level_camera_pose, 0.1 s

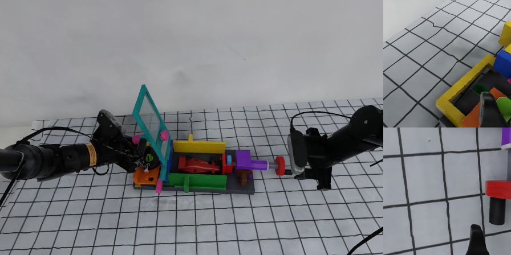R 250 508 338, -24 93 27, 7 -26 96, 44. L -147 482 395, 66 49 56, 64 1 -77, 29. Camera 577, -3 72 69, 100 4 0
R563627334476593527507474596044 L463620349566549556564501423029

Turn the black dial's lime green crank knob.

R563627334476593527507474596043 L462621349565550557566500425000
